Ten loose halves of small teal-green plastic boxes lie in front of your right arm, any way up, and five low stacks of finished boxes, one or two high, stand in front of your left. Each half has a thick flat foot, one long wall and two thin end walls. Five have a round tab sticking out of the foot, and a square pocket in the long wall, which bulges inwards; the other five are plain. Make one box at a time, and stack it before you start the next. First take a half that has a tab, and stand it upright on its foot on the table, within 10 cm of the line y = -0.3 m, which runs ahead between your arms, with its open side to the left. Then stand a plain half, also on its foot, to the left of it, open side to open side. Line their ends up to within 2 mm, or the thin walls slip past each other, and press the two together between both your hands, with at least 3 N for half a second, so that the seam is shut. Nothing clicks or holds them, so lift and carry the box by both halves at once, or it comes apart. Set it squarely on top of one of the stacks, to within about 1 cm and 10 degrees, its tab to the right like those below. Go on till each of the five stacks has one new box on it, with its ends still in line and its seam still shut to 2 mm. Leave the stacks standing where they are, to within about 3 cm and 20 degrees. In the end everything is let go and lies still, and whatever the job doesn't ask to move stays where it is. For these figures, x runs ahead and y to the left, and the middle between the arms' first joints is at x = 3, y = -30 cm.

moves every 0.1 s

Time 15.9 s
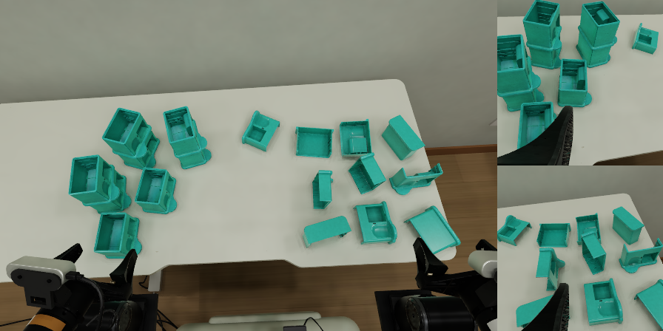C567 R576635269495550587600510500100 L430642266514554583599489491100

R496505506495495496500
R492509511490489492500
R484520522480478485500
R477527530473469480500
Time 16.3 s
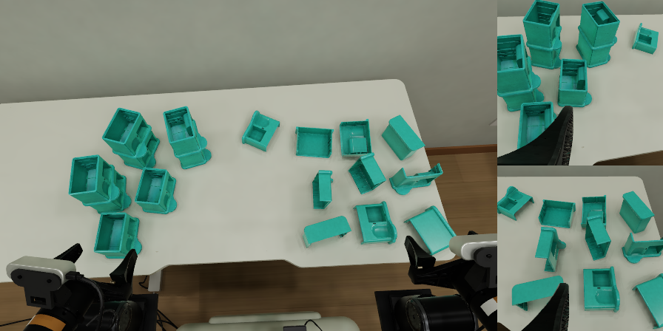C567 R574640272489564576599501514100 L430642266514554583599489491100

R472530536472464477500
R471529538473461477500
R470528541477460479500
R468530544479458482500
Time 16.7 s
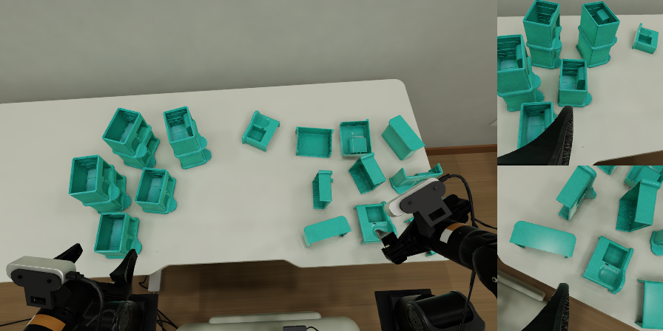C567 R565652284484589542582489556100 L430642266514554583599489491100

R464534549482455485500
R462538552485452487500
R459542556490450490500
R457546558494448492500
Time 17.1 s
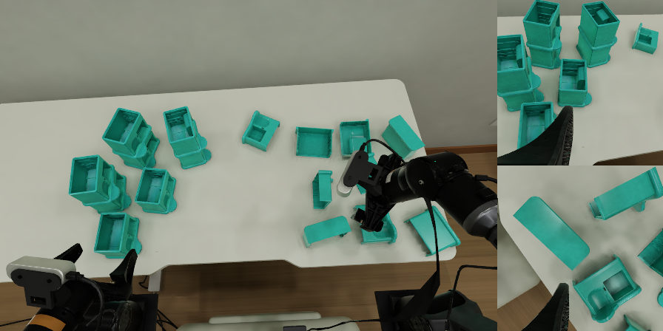C567 R553667300484598512540495592100 L430642266514554583599489491100

R463537549498457496500
R471530539501466498500
R482516522502480500500
R490506512502490500500
